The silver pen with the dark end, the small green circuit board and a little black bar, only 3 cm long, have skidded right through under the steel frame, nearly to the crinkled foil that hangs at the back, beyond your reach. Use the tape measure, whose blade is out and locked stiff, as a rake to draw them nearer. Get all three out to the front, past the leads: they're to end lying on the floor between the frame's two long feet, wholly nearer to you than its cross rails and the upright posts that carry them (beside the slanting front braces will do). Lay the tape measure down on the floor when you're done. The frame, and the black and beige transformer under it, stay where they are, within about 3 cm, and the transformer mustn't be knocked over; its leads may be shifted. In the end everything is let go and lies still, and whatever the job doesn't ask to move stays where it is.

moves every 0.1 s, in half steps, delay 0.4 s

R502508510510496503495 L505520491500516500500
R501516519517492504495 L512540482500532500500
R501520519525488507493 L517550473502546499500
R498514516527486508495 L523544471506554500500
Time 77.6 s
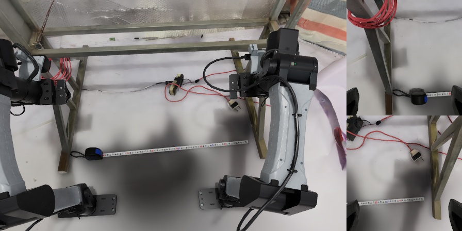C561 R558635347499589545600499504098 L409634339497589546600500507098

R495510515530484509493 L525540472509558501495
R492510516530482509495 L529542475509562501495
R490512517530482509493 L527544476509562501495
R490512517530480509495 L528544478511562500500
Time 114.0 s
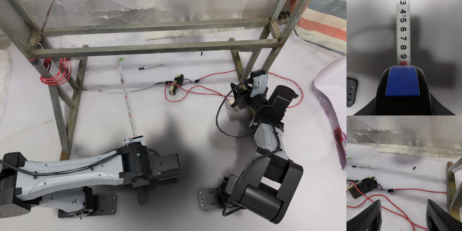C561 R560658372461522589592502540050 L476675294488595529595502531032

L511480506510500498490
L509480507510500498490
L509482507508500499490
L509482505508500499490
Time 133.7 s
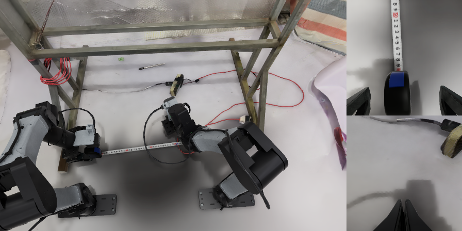C561 R494697357462562569587499549005 L426688315542591502512496401073

R492544506496506500495
R495536504496506500524
R498532501494504496524
R499528498494504496516
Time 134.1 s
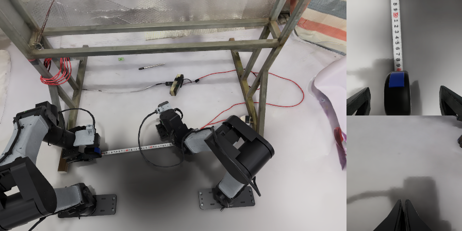C561 R489702355462562569587499549005 L426688315542591502512496401073

R499526498494504496500
R499528498494502496500
R499528498494502496500
R497504499
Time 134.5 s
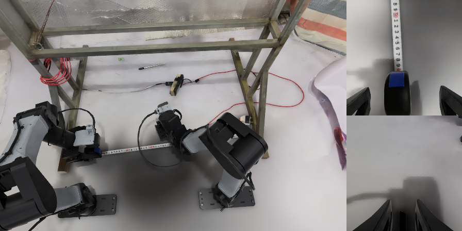C561 R488703356463561570588499548028 L426688315542591502512496401073

R496478500
R511436489497500499532
R527396480498500501532
R551376483497502503514
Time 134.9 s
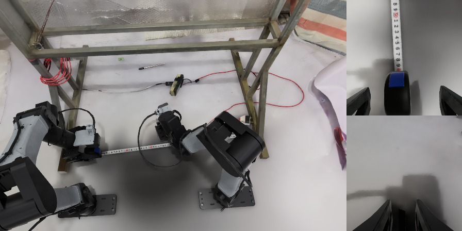C561 R488706356464563569588499547028 L426688315542591502512496401073

R572378490495502504500
R577408492490502502500
R569426493490498502500
R555440491492494501500
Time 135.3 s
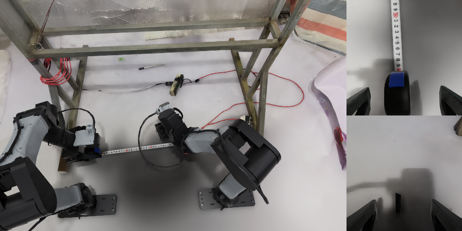C561 R493699351469569565588497547059 L426688315542591502512496401073

R534452495496492502500
R526456496497492503500
R526462496496492502500
R529462497496494502500
